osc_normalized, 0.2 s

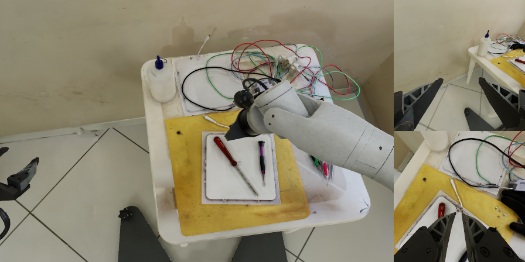R 462 -106 76, 28 23 -93, 53 -85 -4, 18. L 364 410 208, 77 -28 -58, -37 -93 -3, 82. Camera 120 25 846, 40 -3 -92, -6 -100 0

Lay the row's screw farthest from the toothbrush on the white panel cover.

[0.108, -0.011, -0.050, 0.027, -0.026, 0.064, 0.57, 0.000, 0.000, 0.000, 0.000, 0.000, 0.000, -1.00]
